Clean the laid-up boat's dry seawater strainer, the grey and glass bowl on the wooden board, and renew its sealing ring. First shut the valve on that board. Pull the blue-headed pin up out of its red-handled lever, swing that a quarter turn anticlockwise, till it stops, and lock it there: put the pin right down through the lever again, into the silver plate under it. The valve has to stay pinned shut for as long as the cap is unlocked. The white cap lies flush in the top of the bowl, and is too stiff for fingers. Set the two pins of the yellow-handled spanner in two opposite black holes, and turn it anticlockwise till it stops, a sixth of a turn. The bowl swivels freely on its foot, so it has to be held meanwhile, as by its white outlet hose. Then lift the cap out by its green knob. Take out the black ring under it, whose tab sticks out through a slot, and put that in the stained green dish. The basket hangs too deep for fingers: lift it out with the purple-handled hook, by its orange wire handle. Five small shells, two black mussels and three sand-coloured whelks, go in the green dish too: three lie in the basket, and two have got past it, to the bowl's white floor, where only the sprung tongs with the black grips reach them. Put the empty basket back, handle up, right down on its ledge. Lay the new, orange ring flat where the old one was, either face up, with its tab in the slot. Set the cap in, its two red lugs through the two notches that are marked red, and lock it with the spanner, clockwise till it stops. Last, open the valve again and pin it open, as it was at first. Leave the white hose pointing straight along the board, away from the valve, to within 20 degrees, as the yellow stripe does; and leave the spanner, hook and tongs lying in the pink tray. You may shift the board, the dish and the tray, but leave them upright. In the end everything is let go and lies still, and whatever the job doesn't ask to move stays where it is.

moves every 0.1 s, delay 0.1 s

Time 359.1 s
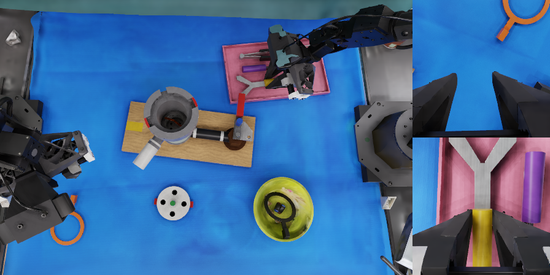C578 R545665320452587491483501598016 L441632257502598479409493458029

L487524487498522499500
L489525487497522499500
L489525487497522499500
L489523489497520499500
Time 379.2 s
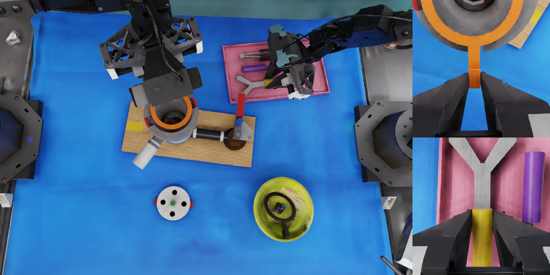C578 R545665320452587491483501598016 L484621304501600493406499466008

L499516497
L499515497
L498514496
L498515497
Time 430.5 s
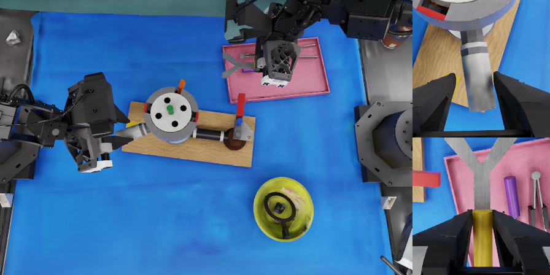C578 R534640320478598502504498600015 L468635282556582513520502402032

R523532502497496498490 L496508506498501502500
R524537500497494498490 L496508506498502502500
R526542500497493498490 L496508506498502502500
R523537500496495498490 L496508506497500502500
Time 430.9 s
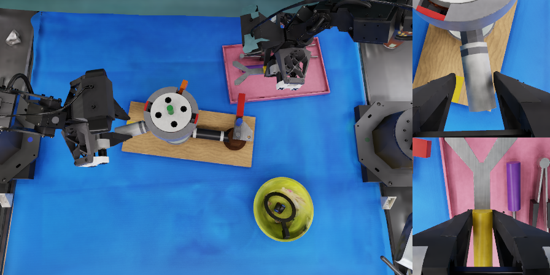C578 R541648321477597500493498600015 L468635284557582509513502401032

R518536498496499497490 L496508505497501502500
R513535497496501496490 L496508506498502502500
R511534496496501496490 L496508506498501502500
R511530497496502496490 L496508505497500502500
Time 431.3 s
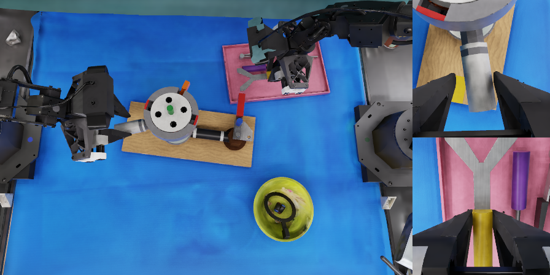C578 R544656321476597499488498599015 L468635285557582506508502400032

R511525497496502496490 L496507504497499502500
R508519499497502497490 L496508506497501502500
R505515499498502499490 L496507507498504501500
R506514499497502498490 L497507509498505501500
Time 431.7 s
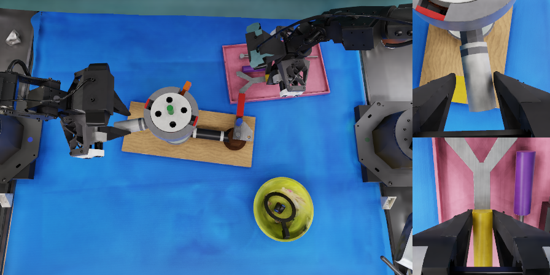C578 R544660321476597499488498599015 L468635286557582503502502400032

R508514497497502497490 L497507509497504502500
R509514497496502497490 L498507509496504502500
R509514497496502496490 L498507509496504502500
R510514497497502496490 L499507506496501502500
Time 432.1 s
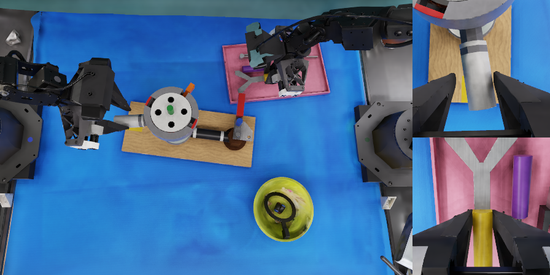C578 R544660322475597499488497599015 L467635288557582497491502400032

R509514497497502496490 L500505504496498501500
R507510498497502498490 L501505501497497501500
R505506499498502499490 L501505501497497501500
R503503500 L501505502497497501500
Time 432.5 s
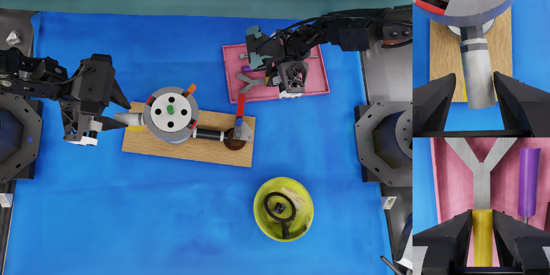C578 R545662321477597497489500599015 L467635289557582494489501401032

L501505501497497501500
L500503502
L500502501
hold
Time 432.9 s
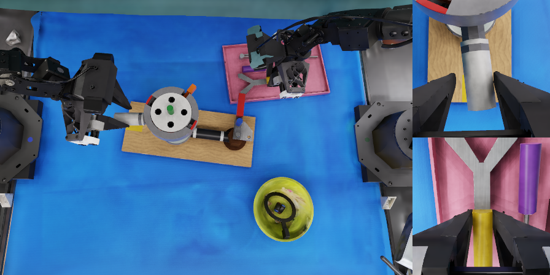C578 R546663321477597497490501600015 L467636289557582494491499400032

hold
hold
hold
R500500499500500500514 L500500500500500500516
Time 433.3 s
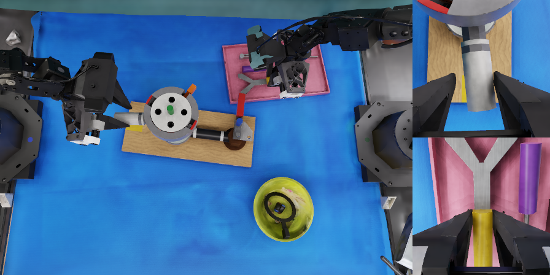C578 R546663321477597497490501600015 L467636289557582494491498400032

R500500499500500500510 L500500500500500500516
R500500499500500500508 L499501500500500501509
hold
hold
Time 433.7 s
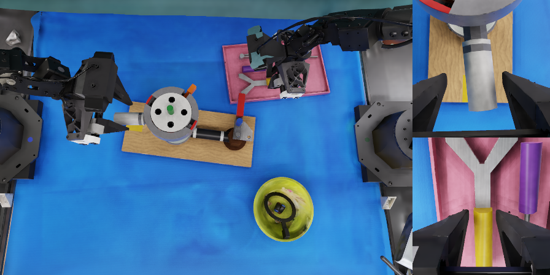C578 R546663321478597497490501600024 L467636290556582494491499400047

hold
hold
hold
R496490502501500502500 L499490501501500497500
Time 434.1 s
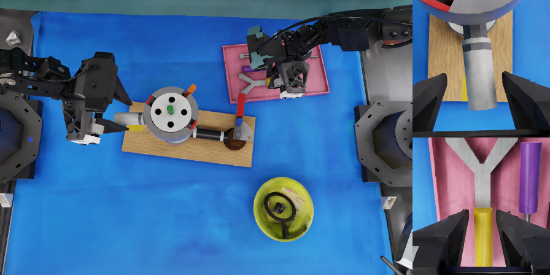C578 R546663321478597497490501600024 L467637290556583494491498400047

R492480505503500504500 L498480502501500495500
R492472505503500504500 L493475502501500495500
R492468504502500503500 L489475503
R494472499499504500500 L481476509501499501500
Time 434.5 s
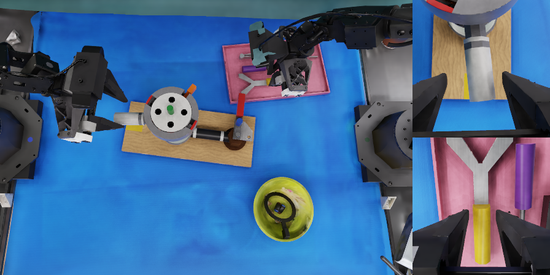C578 R546659321476597498490500600024 L465632290559581494491499400047

R494474494498509499500 L474477515501499504500
R494478492497510499500 L473480517501498505500
R493483493498510499500 L471489518500498508500
R493486496498512499500 L468498518500498511500
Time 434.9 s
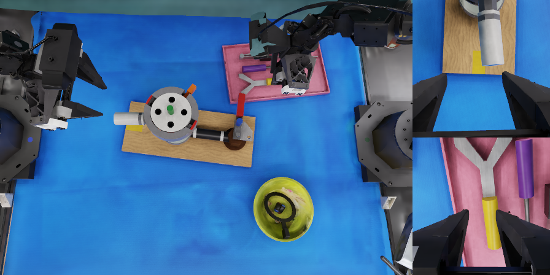C578 R546653319479598497502504600024 L456625294554584496493499400047

R493488496498513500500 L464503520500498513500
R492488498499508501500 L475502515500499509500
R491488498500509501500 L476503516500498508500
R490488498499512501500 L474503519501498508500
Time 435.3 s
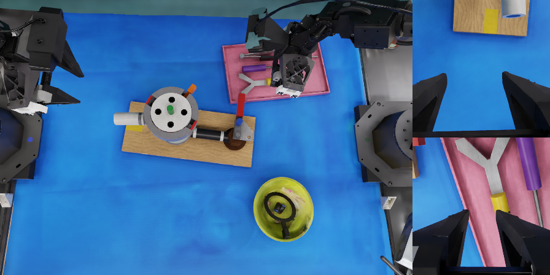C578 R545651317482598496517507598024 L445626300542590496496498400047

R489488497499512501500 L472504521501497508500
R491489499500508502500 L481503515500498506500
R492490499501506502500 L484502512500499505500
R493490499500506501500 L486503511500500505500
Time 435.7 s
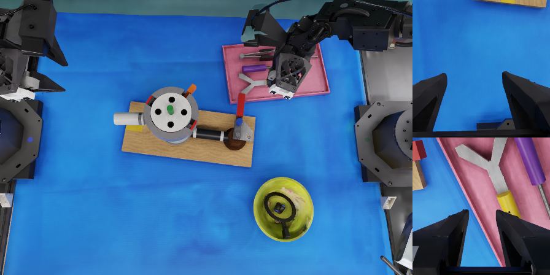C578 R544650316483598497530508595024 L437628306535594498500498400047

R493490499500506501500 L486502512501499505500
R493490499500505501500 L489501510501499504500
R493491499501504501500 L491501507500500503500
R494491500501503501500 L493501506500500503500
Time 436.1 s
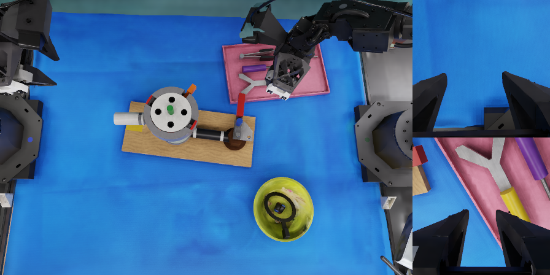C578 R544650315484599497538509592024 L432629310530596499501498400047

R494491500 L494501506
R493491501501502502500 L494501506500500502500
R493491500501503502500 L494500506
R493491500501503502500 L495500505500500502500
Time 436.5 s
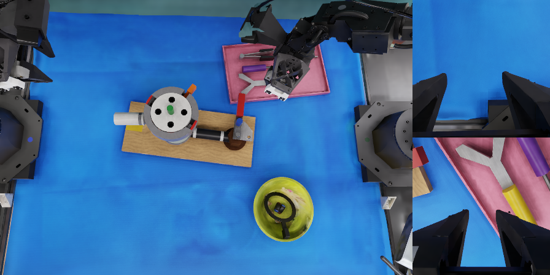C578 R544649315485599497542509590024 L430629312527596499502498400047

R493491501 L498500503
R494491502 L499500501
R494492502
R494492502
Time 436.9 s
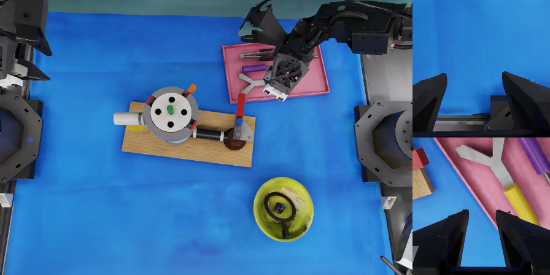C578 R543649314485599497544509590024 L428630313526597499502499400047

R495494501
R497496500
R498498501 L501499501
hold
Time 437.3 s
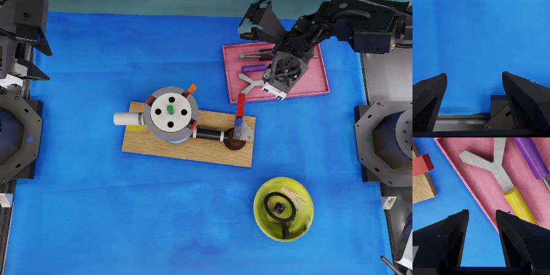C578 R542647315483599498543509590024 L428630313526597499502499400047

hold
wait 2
R497498497498508500500
R494496494497516499500
R493495491497520498500
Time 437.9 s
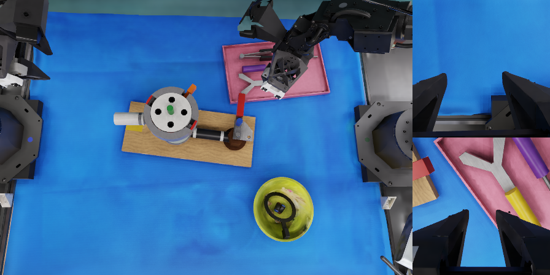C578 R541647314483599498549510586024 L428629313526597499502499400047

R494496490497521498500
R495497490496521497500
R494497491496521497500
R494497491497521497500
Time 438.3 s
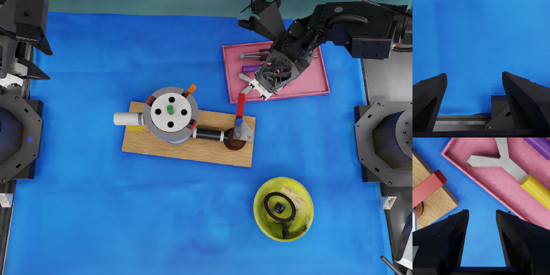C578 R539644311485599499572512569024 L429629313526597499502499400047

R494498491497521497500
R495500490497521496500
R495500490497521496500
R495501491497520496500
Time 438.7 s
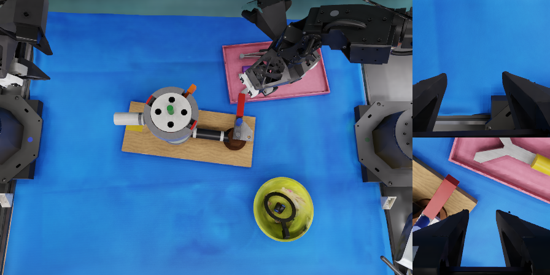C578 R537642308487599499589512545024 L429629313526597499502499400047

R495501490497521496500
R496502491497521496500
R495501490498521496500
R495501491498521496500
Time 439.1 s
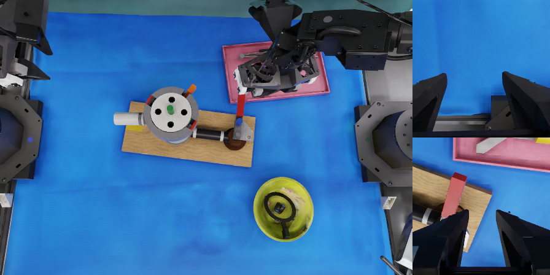C578 R534641305489599499598511518024 L429629313526597499502499400047

R495501491498521496500
R496501491498521496500
R496501491498521496500
R495501491498521496500
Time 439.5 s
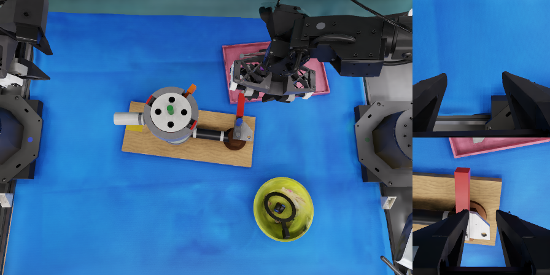C578 R532639301492600499599508489024 L429629313526597499502499400047

R496502491498521495500
R496502491499521495500
R496502491499521495500
R496502490500521495500
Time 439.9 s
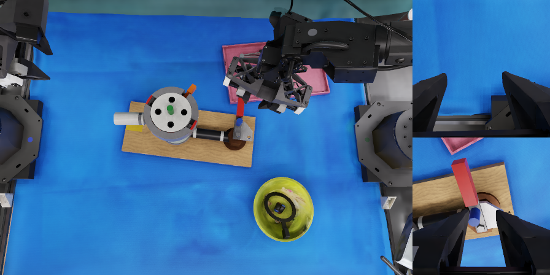C578 R530638298495600499592505461024 L429629313526597499502499400047

R496502490500521495500
R496503490500522495500
R497504491499521495500
R499505495500513497500
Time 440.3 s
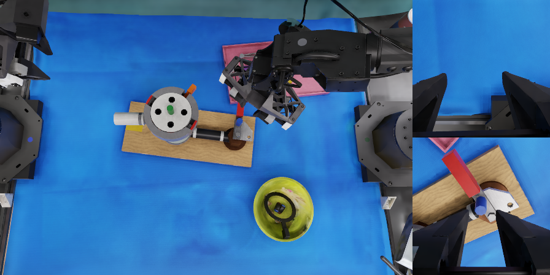C578 R528637294498600500577502437024 L429629313526597499502499400047

R499507496500508497500
R498509495500506497500
R498511495500507497500
R498511495500507497500
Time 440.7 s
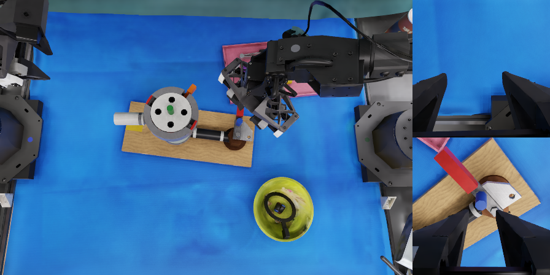C578 R527638293499600500569500427024 L429629313526597499502499400047

R498510495501507497500
R500508497501504498500
R501506498
R502506501
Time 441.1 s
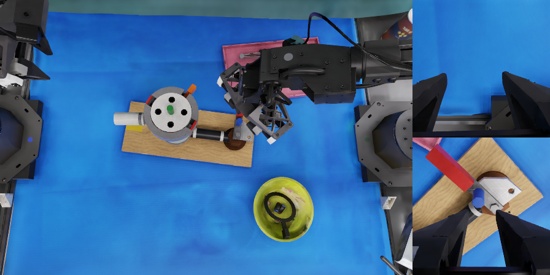C578 R526639291500600500564500423024 L429629313526597499502499400047

R503506501
R503506501
R503506500
R502504500
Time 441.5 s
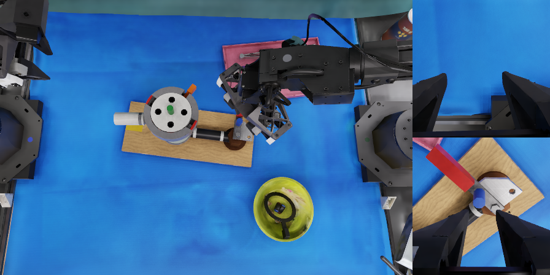C578 R526640291500600500564500423024 L429629313526597499502499400047

R502502500
R502502500
R502502500
hold
hold
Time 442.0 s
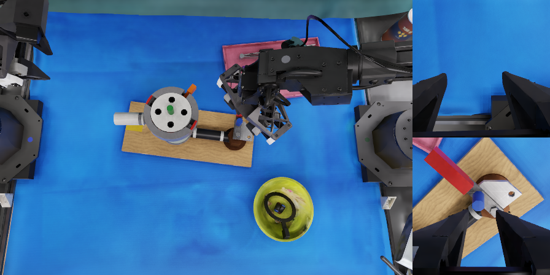C578 R526640291501600500564500423024 L429629313526597499502499400047

hold
R501507500499500498500
R501513501
R501513501500501498500
R499511501
R497509502
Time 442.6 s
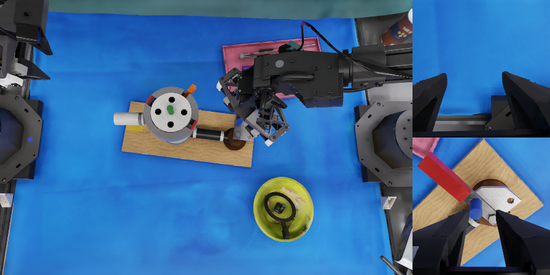C578 R527644291504600500563498423024 L429629313526597499502499400047

R497509501
R497508501
R497508501500500501500
R497506501
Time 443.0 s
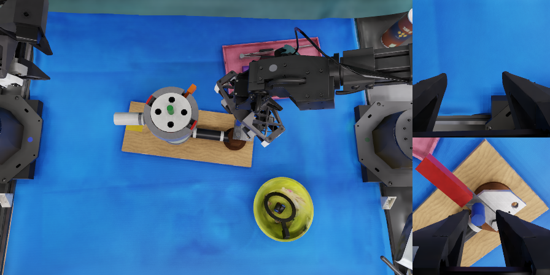C578 R526647291504600500563498422024 L429629313526597499502499400047

R497502501500500502500
R497500501
R498499501
hold
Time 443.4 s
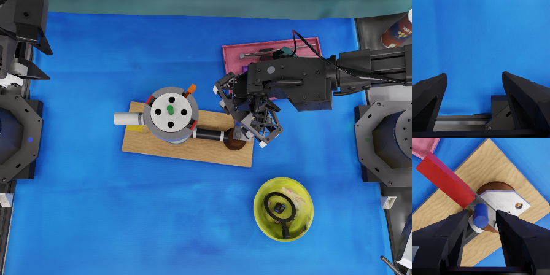C578 R525649291503600500563499422024 L429629313526597499502499400047

hold
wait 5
R499499500500500501475
R499500500500500501475
R500499500500500501488
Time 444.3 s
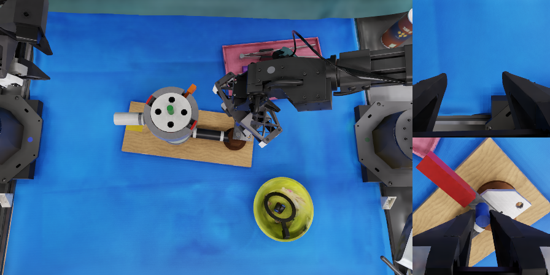C578 R525649291502600500563499422012 L429629313526597499502499400047

R500500500500500500489
R500500500500500500489
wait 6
R495488501500500503490
R490477501500500505490
R493467501500500504490
R496461501500500502490
R499470501
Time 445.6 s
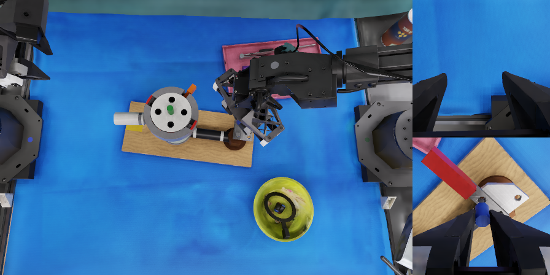C578 R524644291501600500563499422012 L429629313526597499502499400047

R503483500500500499490
R493492513
R482495525
R476500535
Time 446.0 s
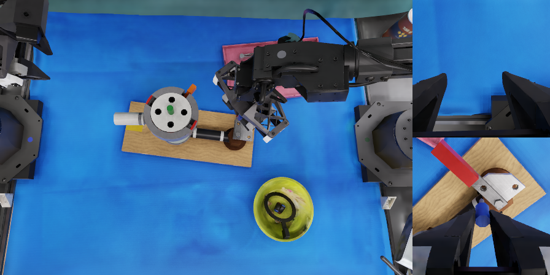C578 R524638292501600500564499423012 L429629313526597499502499400047

R475502538
R484502525
R492500512
R502513503500500497490
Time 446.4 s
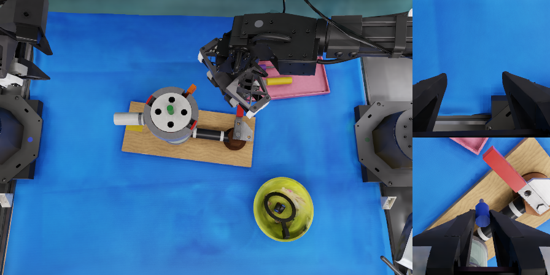C578 R517639303501600500563499422012 L429629313526597499502499400047

R508526501499500495490
R508538501499499497490
R504542502
R499529503500500501490
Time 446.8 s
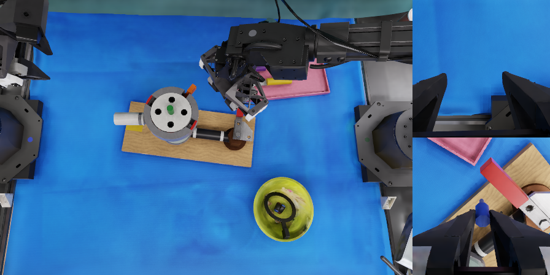C578 R519647303504600499563497423012 L429629313526597499502499400047

R497515504501501502490
R513505505
R530503506
R539499503
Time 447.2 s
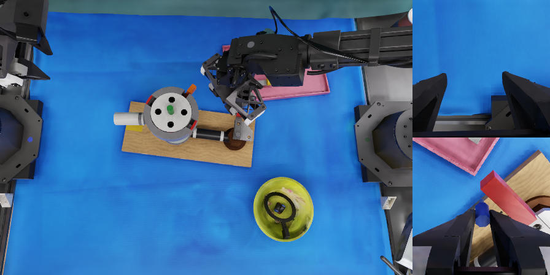C578 R520653303502600500564499423012 L429629313526597499502499400047

R544498499
R543500489
R541501481
R527501485
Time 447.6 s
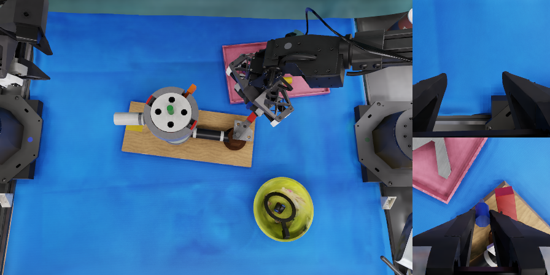C578 R533652302500600500563500422012 L429629313526597499502499400047

R522502477
R523502470
R521502460
R518503455499498498490
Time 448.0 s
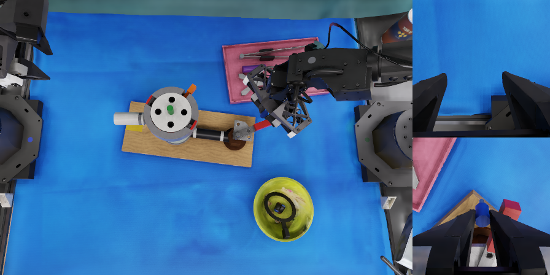C578 R541652295500600501562501421012 L429629313526597499502499400047

R512503468499497498490
R507503482
R505503492
R504503493
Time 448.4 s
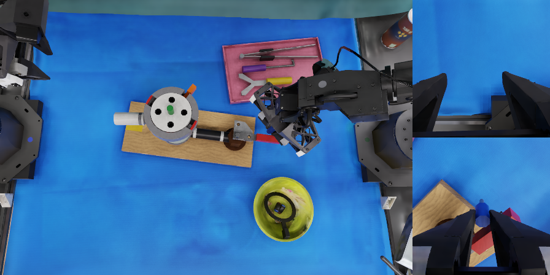C578 R543651288500600501563501422012 L429629313526597499502499400047

R504503493
R504503493
R503503493
R503503493
R503503493
R503503493
R497491505500499501490
R491478516500500503490
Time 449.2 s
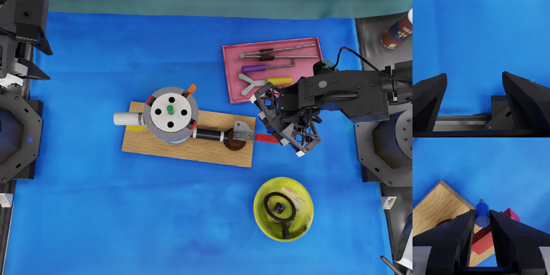C578 R544651287500600501563500422012 L429629313526597499502499400047

R490461515500500504490
R491448514501501503490
R499462509501501500490
R505480507500501497490
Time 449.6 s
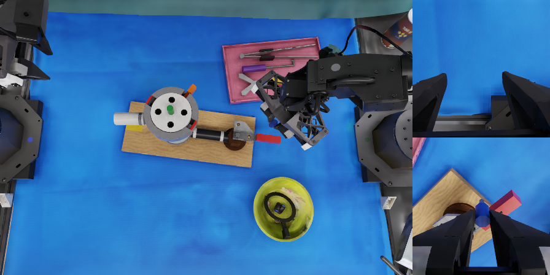C578 R542641289500600500564500423012 L429629313526597499502499400047

R491493501
R477496497
R476498497
R477500496
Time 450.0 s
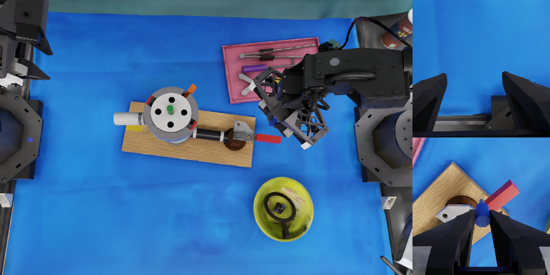C578 R540638288502600499563498423012 L429629313526597499502499400047

R478500497
R479500498
R481500499
R485499500
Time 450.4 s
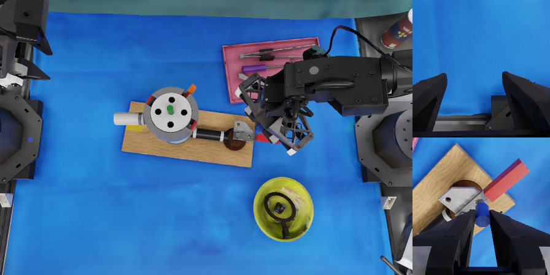C578 R534638285502600499564498423012 L429629313526597499502499400047

R489501500
R493503500
R495505499
R496505499
